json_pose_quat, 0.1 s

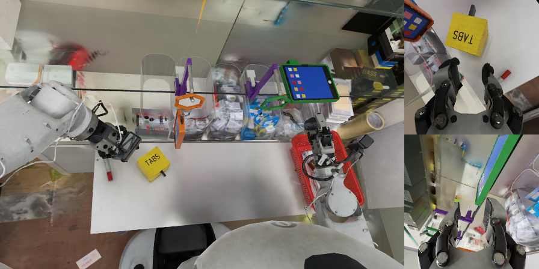R 417 -310 268, 99 6 13, 14 -31 -94, 42. L 357 241 124, -20 -62 -76, -81 54 -23, 37. Camera 139 197 855, 34 -23 -91, -7 -97 22
{"right": {"position": [0.417, -0.310, 0.268], "rotation": [0.456, -0.547, 0.371, -0.596], "gripper": 0.042}, "left": {"position": [0.357, 0.241, 0.124], "rotation": [0.239, 0.408, -0.844, 0.253], "gripper": 0.037}}

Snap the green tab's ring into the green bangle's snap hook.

{"right": {"position": [0.427, -0.338, 0.261], "rotation": [0.462, -0.529, 0.428, -0.569]}, "left": {"position": [0.350, 0.254, 0.115], "rotation": [0.210, 0.377, -0.877, 0.211], "gripper": 0.036}}
